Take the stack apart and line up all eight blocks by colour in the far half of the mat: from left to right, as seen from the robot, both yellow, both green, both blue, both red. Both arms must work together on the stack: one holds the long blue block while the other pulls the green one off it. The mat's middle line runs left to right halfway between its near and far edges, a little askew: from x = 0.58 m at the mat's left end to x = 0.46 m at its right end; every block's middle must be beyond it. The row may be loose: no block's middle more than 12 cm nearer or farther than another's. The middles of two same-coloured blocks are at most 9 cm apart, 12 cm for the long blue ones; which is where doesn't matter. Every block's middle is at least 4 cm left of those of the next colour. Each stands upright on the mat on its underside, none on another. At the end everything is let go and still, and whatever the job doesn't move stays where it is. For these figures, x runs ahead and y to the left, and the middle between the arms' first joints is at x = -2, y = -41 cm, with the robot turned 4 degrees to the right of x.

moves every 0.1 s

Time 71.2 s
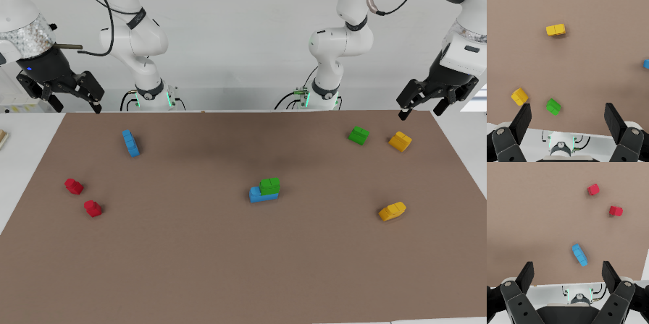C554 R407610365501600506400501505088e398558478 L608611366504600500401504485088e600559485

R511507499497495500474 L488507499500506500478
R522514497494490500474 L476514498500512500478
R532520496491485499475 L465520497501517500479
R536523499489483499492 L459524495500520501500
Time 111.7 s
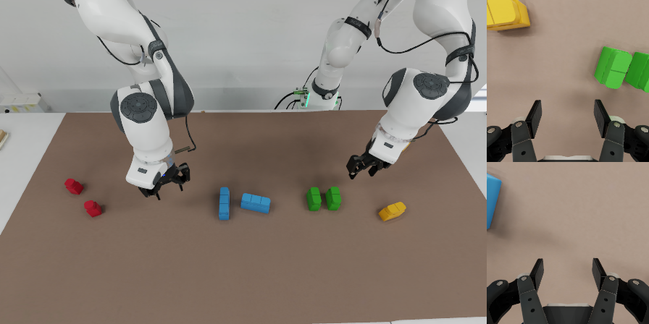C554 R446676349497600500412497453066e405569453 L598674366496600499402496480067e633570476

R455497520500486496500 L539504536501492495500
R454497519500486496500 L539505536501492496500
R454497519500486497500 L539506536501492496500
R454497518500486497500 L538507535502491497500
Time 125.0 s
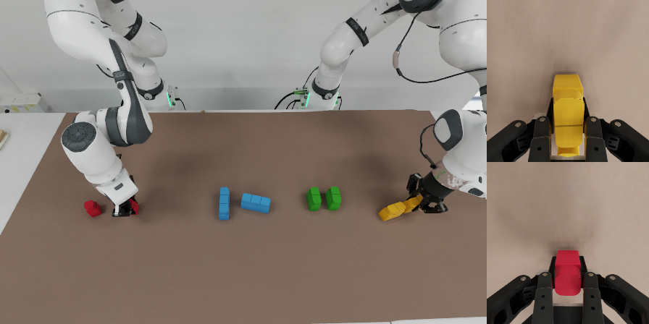C554 R415693344500600501502501400031e396572448 L642693348498600500528501404031e640583460

R502509493499500500536 L503510493500500497535
R502507493499500500526 L504508493500500498525
R502496495499500500513 L502497494500500498512
R502485497 L499487496
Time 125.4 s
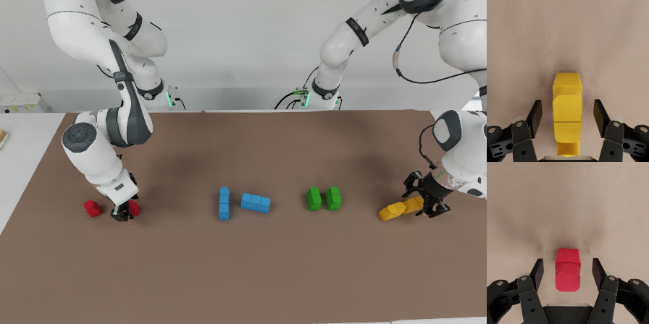C554 R415693344500600501502501400066e396572448 L642693348498600500528500404066e640582460

R501470497 L499472496
R502458497 L500458497
R491453499500495500500 L504445504
R482453499501491499500 L506438511
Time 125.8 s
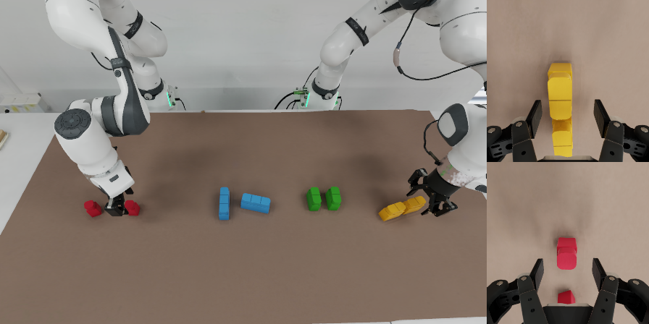C554 R413682343498600499504499400066e396569452 L642684346499600498528498404066e639580461

R471467498501488498500 L508439520e487476526
R466480498501487497500 L510443527503502499500e486474529
R473492497502490496500 L508458526503503500500
R472499497502489496500 L509465530503503501500
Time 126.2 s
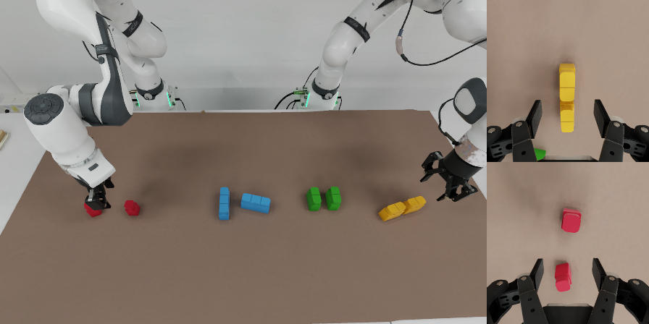C554 R402675344496600499515500401066e394567456 L645668350500600498530498405066e636575468

R471501498502488496500 L509470534503503501500
R479501497501491496500 L505478530503503501500
R478503497501491496500 L506479531503503500500
R480504497501491496500 L504481529503503499500
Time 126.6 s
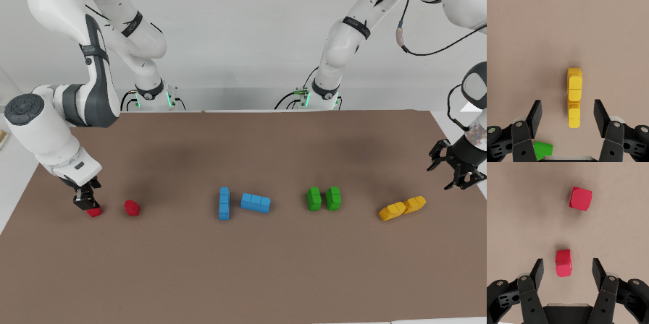C554 R394675344496600499524500403066e392567457 L648662355499600498530498405066e634571473

R480504497501491496500 L503482528503503499500
R485505497501493496500 L502486524503502499500
R489508497501494496500 L501487523503502500500
R493510497501494495500 L500488521503502500500
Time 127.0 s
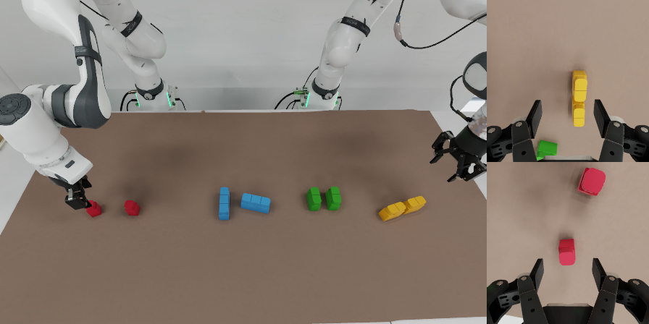C554 R387675344496600500532501405066e391567457 L649658359500600498530498405066e629567477

R494512496501495495500 L500489520503503500500
R494513495500495495500 L501489519503503500500
R495513494500496496500 L500490518503503500500
R495513493500496496500 L500490518502503500500
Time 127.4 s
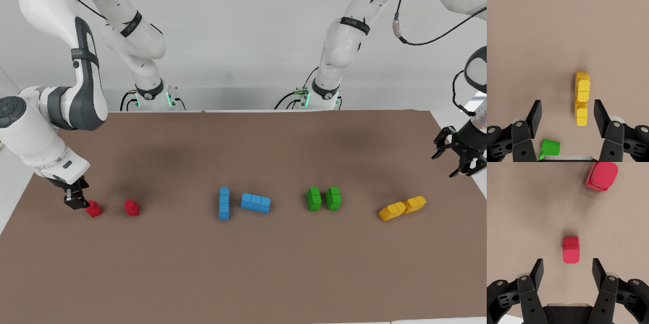C554 R385677345496600501535502407066e390567456 L650655361500600498530498405066e627566478

R496513493499496496500 L499490518502503500500
R496512492499496496500 L500492517503503500500
R498510492499497496500 L499494514503502499500e487494506
R499508492499498496500 L498496512503502500500
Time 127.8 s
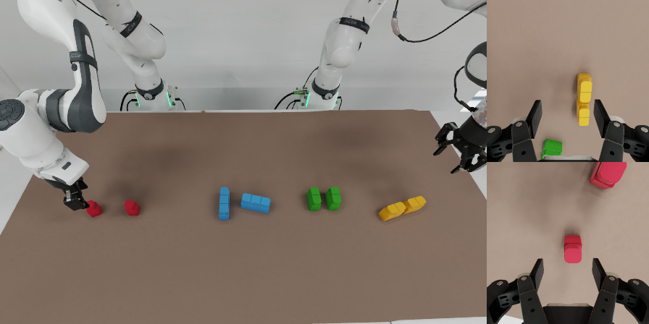C554 R383679345497600501538502408066e389567456 L651654363500600498529498404066e625565480

R501507492499499496500 L496497510502502500500
R502506492499499496500 L497497510502502500500
R502506492499499496500 L497497510502502500500
R502506492499499496500 L498497509502502500500
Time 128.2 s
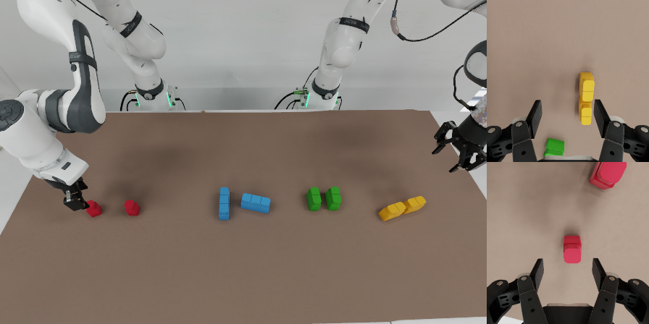C554 R383679345498600501539502408066e389568455 L650654365500600499529499404066e624564480

R501505493499499497500 L499497506
R500504494 L500498504
R501501495
R501499496
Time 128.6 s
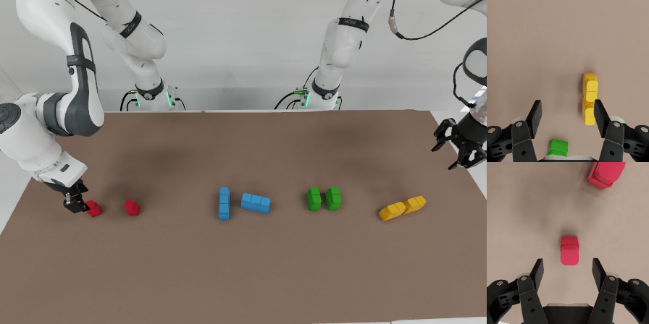C554 R383681343500600500539500408066e389568454 L650653366501600500528500404066e622563481

R501498497
R501498499
L500500498
L499500498
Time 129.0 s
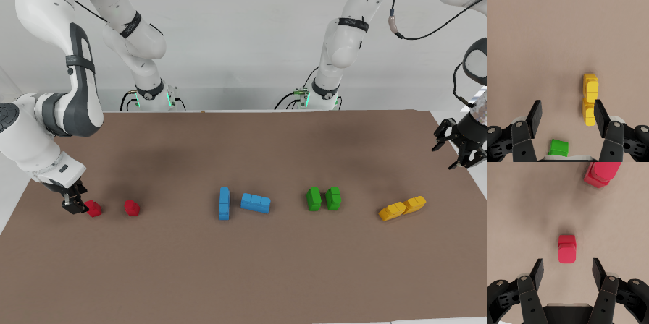C554 R383680343500600499539499408066e388568454 L650653366501600500528500404066e622563481

R501500502 L499500498
R501500502 L499500498
R501500502 L499500498
R501500502 L499500498
L499500498
L499500498
L500500498
L500500498
L500500498
L500500498
L500500498
R500514499500502500500 L500500498
R500529498 L500500498
R500538497500503500500 L500500498
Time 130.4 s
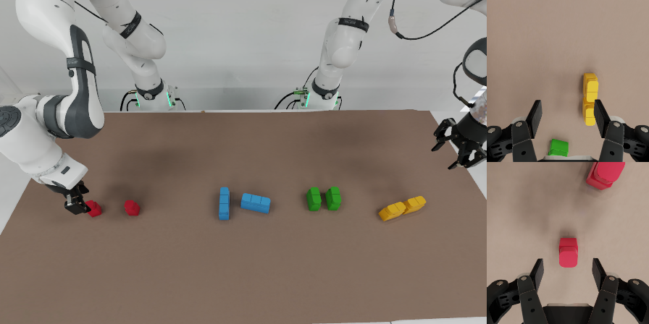C554 R384683343501600501539501408066e388569453 L650653366501600500528500404066e622563481

R500543495499504500500 L500500498
R499537495499503501500 L500500498
R499529496499503502500
R498517498498502502460
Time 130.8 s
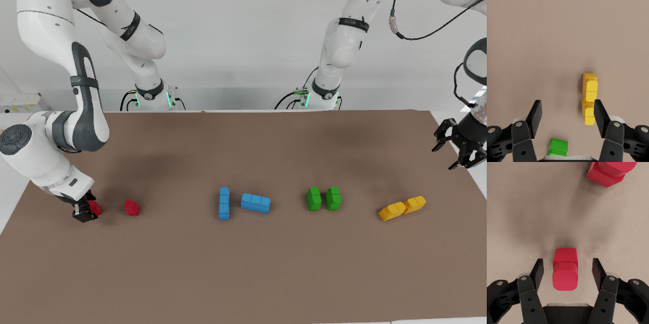C554 R384694343502600502537501407066e387573448 L650653366500600500528500404066e622564481

R498508498498501503460
R497502498498501503460
R497500499498501503460
R496500499498501503468
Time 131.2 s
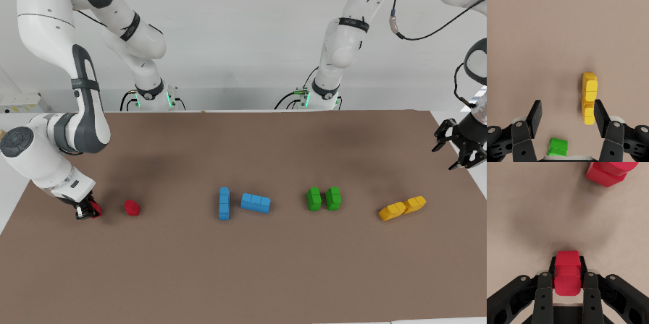C554 R384695342503600502537501407031e387573447 L650653366499600500528500404066e623564481

R496499499498501503470
R497484502498501503470
R498469505499501502470
R501451506499502502490
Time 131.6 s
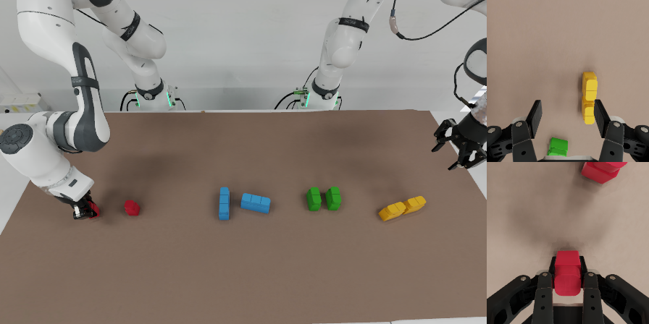C554 R384692341501600500536499407031e387572449 L650653366499600500527500404066e623564481

R505437507500505502490
R517440508501507501490
R530448507501507500490
R541466506501508499490
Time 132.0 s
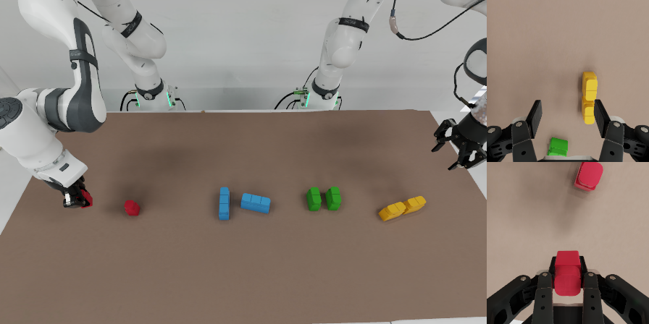C554 R387675342498600499531500405031e391567455 L650653366499600500527500404066e623564481

R547480505501508498490
R548491505501508498490
R548496504501508498490
R547498505502508498490
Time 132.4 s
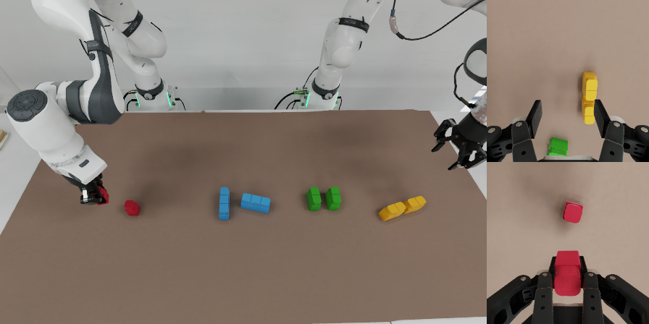C554 R401672342498600499523499403031e394566457 L650653366499600500527500404066e623564481

R546498505502508498490
R546498504502508498490
R546498503501508498490
R546500502501508499490
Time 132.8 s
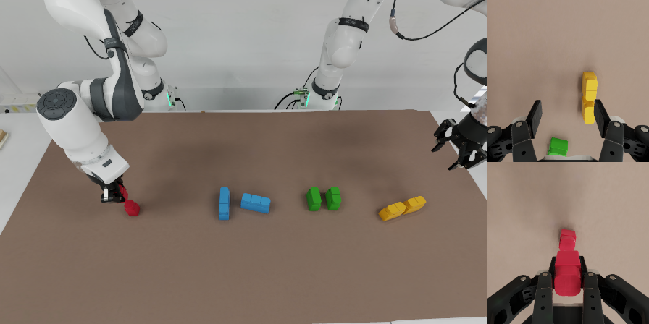C554 R415672344499600499516499401031e397566457 L650653366499600500527500404066e623564481

R546502501501508499490
R532503499501506499490
R527509498501505499490
R521513497501505500490
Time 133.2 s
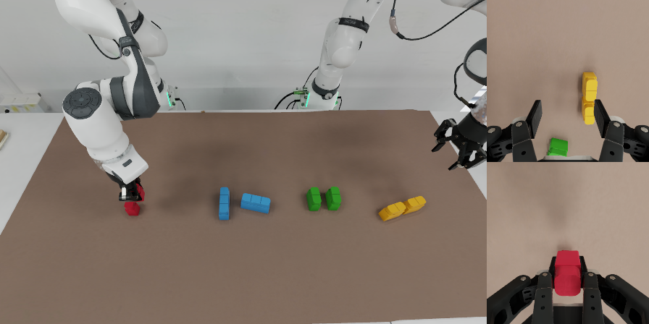C554 R425672345500600499510499401031e400567456 L650653366500600500527500404066e623564481

R521515496501505500490
R516512494501503500490
R512513493
R507513493500502500490
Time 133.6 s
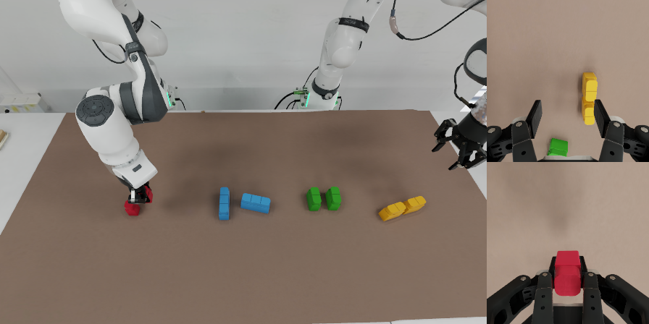C554 R431676345500600501506501400031e401568454 L650653366500600500527500404066e623564481

R505514493
R505513494499502501490
R505512495
R505511496499502501490
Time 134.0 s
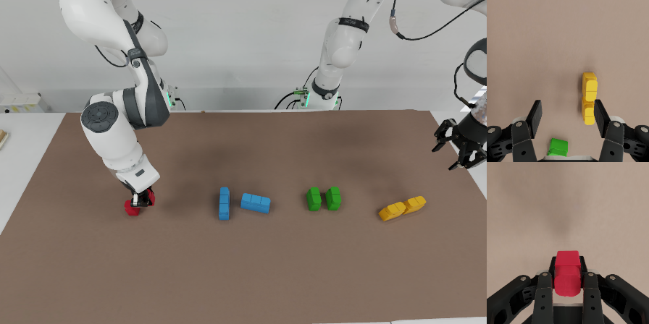C554 R431679345500600501504501400031e401569452 L650653366500600500527500404066e623564481

R505511496
R504510496
R502508497
R501506497
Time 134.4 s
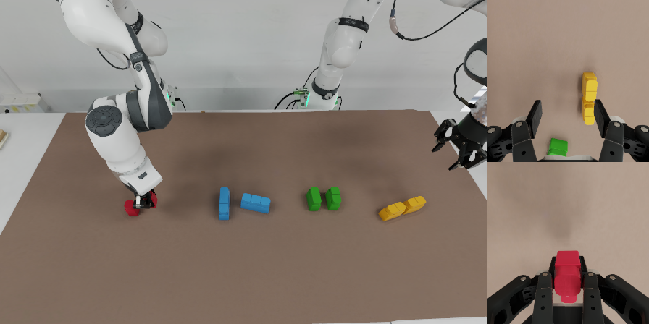C554 R432682345500600501503501400031e401570451 L650653366500600500528500404066e623564481

R501504497
R501503497
R501502497
R500502497
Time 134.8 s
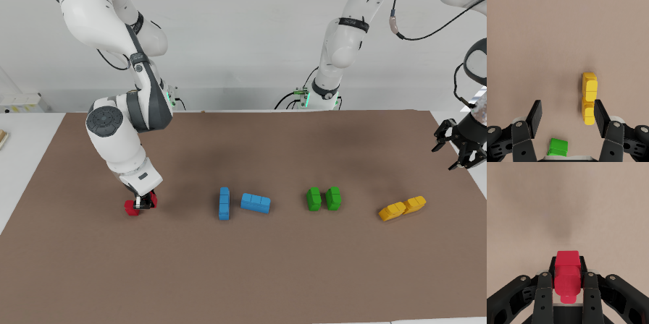C554 R432682344500600501503501400031e401570450 L650653366500600500528500404066e623564481

R501502498
R501502498
R501501499
hold
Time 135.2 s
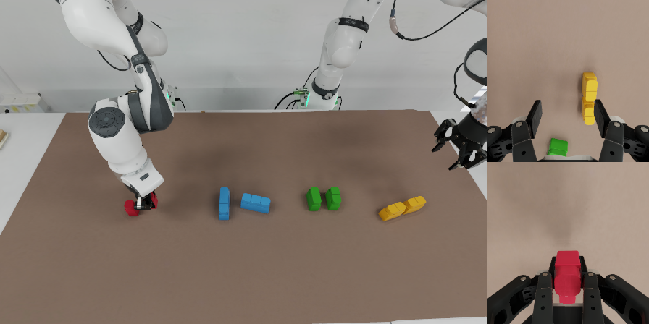C554 R433683344499600500503500400031e401571450 L650653366500600500528500404066e623564481

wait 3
R499509498
R500520497
R501526497
R501529497
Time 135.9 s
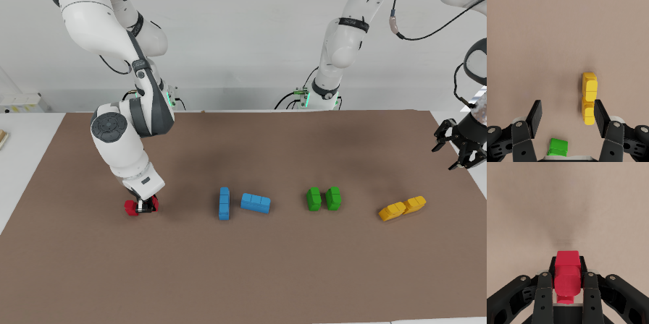C554 R433687343499600500503500400031e401572448 L650653366500600500528500404066e623564481

R500524499
R500518500
R499512500
R499508501
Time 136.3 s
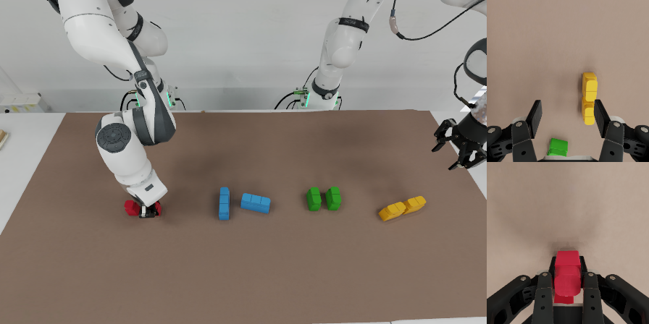C554 R433693343500600500503500400031e401574445 L650653366500600500528500404066e623564481

R498507501
R498507501
R498507501500501500536
R498506502500501500536
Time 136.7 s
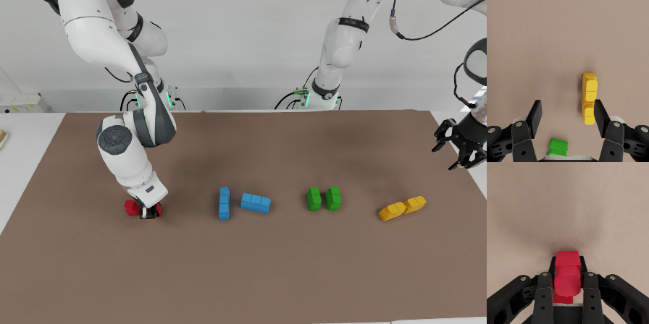C554 R433695342500600500503500400036e401575444 L650653366500600500528500404066e623564481

R498504502500501500536
R497501502500500500526
R497490504500500500513
R496480506
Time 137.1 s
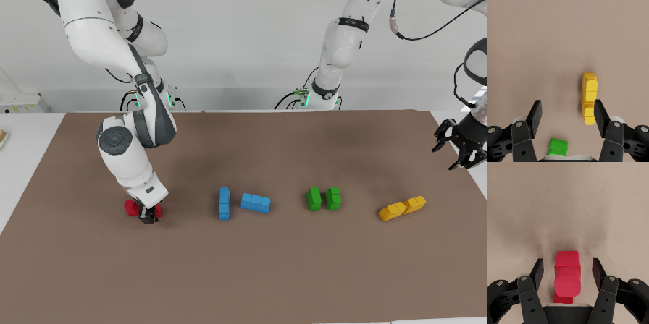C554 R433695342500600500502500400066e401575444 L650653366500600500528500404066e623564481

R496465506
R497452508
R496443512
R495438516
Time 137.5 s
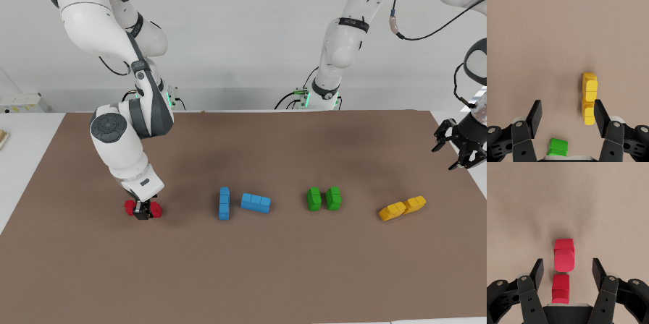C554 R432683341498600498502498400066e401572449 L650653366500600500528500404066e623564481

R491440524
R488444530502499498500
R485451536502499498500
R483458541502499498500
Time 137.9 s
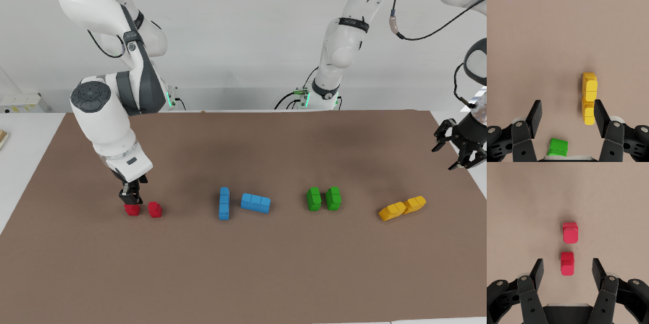C554 R428667345498600498501498400066e400566458 L650653366500600500528500404066e623564481

R483465543503499497500
R483469543503498497500
R483471542502498497500
R483471541502498497500
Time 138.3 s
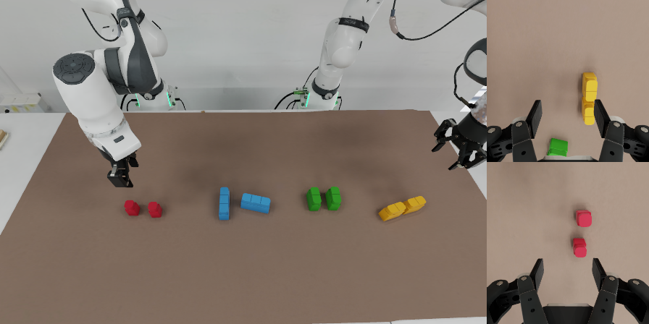C554 R423657353497600499501499400066e400562467 L650653366500600500528500404066e623564481

R489479534502499497500
R494487527502499497500
R499494520501499497500
R501499516502499496500
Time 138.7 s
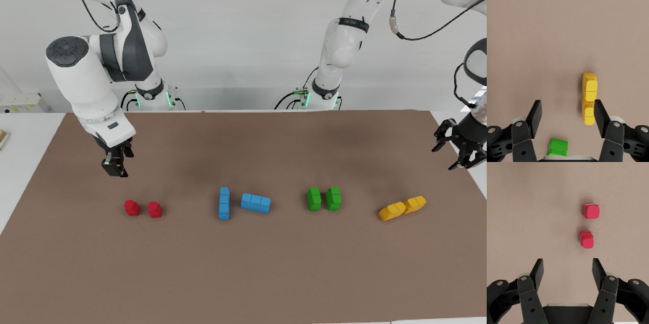C554 R421653357496600499501499400066e401560473 L650653366500600500528500404066e623564481

R501500514502499496500
R500498511501499497500
R500497508
R501496506
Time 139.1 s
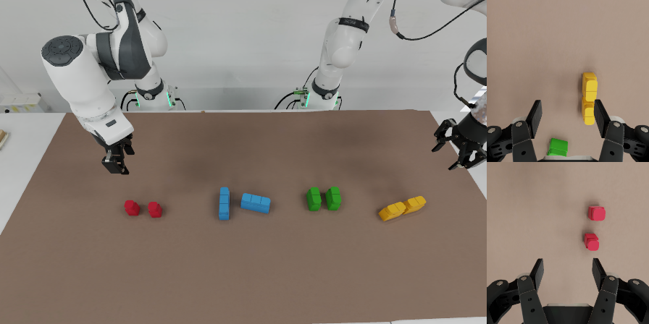C554 R420654360500600500502500400066e401559475 L650653366500600500528500404066e623564481

R502498503
R502499501
R502501499
R501502498
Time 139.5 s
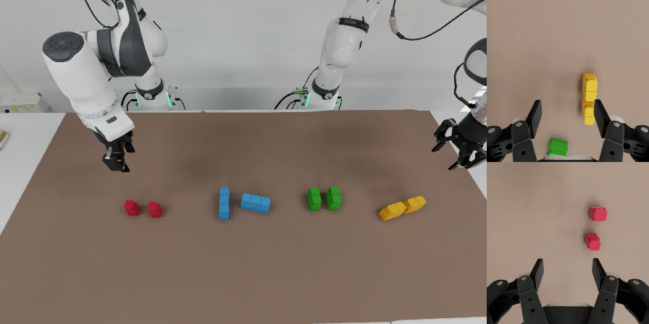C554 R421653361500600500502500400066e401559476 L650653366500600500528500404066e623564481

R501501498
R500501498
R501501498
R501501498
R501501498
R501501498
R500501498
R500501498
R500501498
R500500498
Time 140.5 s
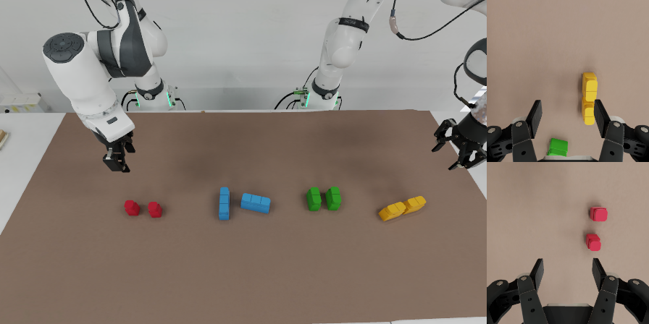C554 R421653361500600500502500400066e401559476 L650653366500600500528500404066e623564481

R500500498
R500499497
R500499497
R500499498
hold
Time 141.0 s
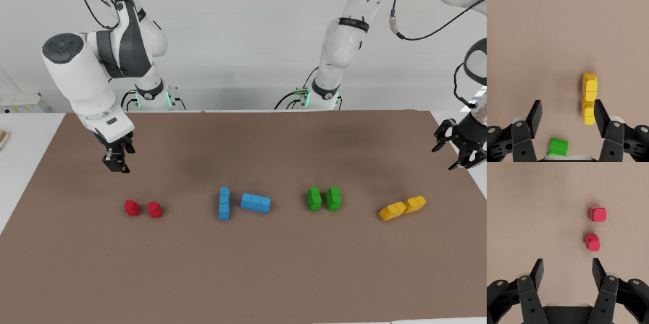C554 R421653360500600500502500400066e401559476 L650653366500600500528500404066e623564481

hold
hold
hold
hold
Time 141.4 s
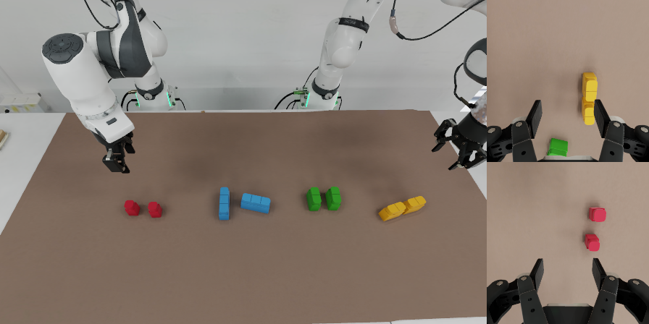C554 R421653360500600500502500400066e401559476 L650653366500600500528500404066e623564481

hold
hold
hold
hold
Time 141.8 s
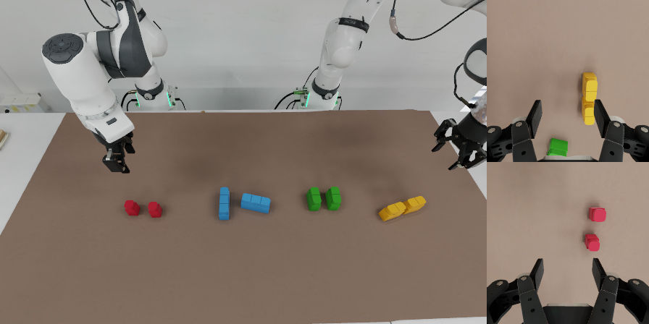C554 R421653360500600500502500400066e401559476 L650653366500600500528500404066e623564481

hold
hold
hold
hold
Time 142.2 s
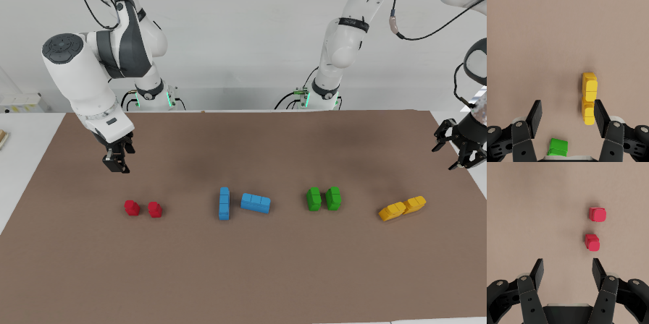C554 R421653360500600500502500400066e401559476 L650653366500600500528500404066e622564481

done
